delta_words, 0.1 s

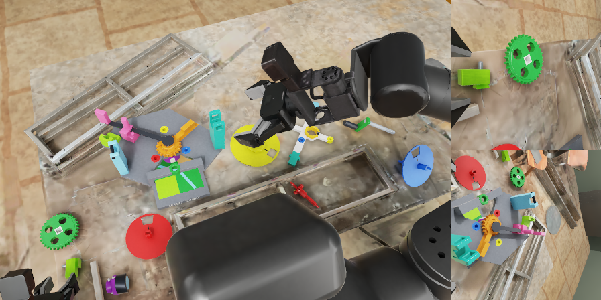R 24 550 410, -80 57 18, 22 0 98, 106. L -377 810 135, -11 69 71, 99 -1 17, 47. Camera 877, 0 86 52, 100 0 0

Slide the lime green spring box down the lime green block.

R right 0 tipaway 0 open 1 L left 2 down 7 near 7 tipnear 1 ccw 1
